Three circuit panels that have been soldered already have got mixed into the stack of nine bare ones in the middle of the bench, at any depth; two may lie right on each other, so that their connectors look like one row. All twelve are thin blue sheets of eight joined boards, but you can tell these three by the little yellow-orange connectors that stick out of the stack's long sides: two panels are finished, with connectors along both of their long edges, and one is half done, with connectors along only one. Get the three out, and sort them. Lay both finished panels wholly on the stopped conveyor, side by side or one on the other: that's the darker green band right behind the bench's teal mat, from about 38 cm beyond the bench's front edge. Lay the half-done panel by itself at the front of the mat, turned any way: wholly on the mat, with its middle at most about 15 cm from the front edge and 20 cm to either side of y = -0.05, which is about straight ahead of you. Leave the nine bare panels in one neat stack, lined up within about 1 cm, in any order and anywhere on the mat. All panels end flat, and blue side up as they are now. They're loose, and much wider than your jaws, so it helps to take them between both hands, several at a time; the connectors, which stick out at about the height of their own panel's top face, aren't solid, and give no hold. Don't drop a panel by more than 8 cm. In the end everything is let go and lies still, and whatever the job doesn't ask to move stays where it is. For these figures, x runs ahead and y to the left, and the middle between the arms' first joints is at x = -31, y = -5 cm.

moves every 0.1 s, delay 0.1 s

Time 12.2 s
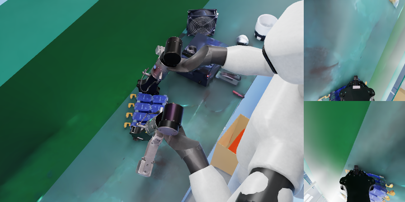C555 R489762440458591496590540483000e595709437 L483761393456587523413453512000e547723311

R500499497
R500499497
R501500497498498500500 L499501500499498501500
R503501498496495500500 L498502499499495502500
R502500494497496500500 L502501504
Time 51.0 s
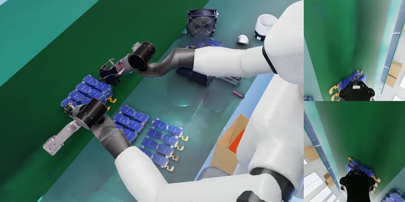C555 R449754454437575520563565457000e569700430 L425754414454575547433436538000e504704320

R493495486498497502500 L509494512503502499500
R493495486498497502500 L509494512502502499500
R493494486498497502500 L509494512502503499500
R493494486498498502500 L509494513503503499500
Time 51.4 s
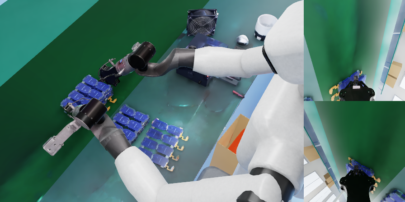C555 R449754454437575520563565457000e569700430 L425754414454576547433436537000e504704320

R493495486498498501500 L510495512503503499500
R493495486498497501500 L510495512502502499500
R493494486499497502500 L509495512502502499500
R493494486499497502500 L509495512502503499500
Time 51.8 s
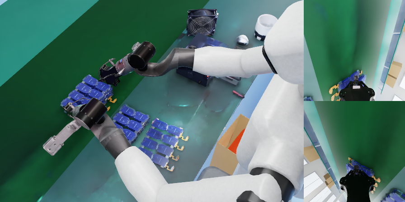C555 R449754454437575520563564457000e569700430 L425754414454576547433436537000e504704320

R493495486498497502500 L509495512502503500500
R493495486498497502500 L510495512503503500500
R493495486498497502500 L510495512503503499500
R493495486498497502500 L510495512502503499500
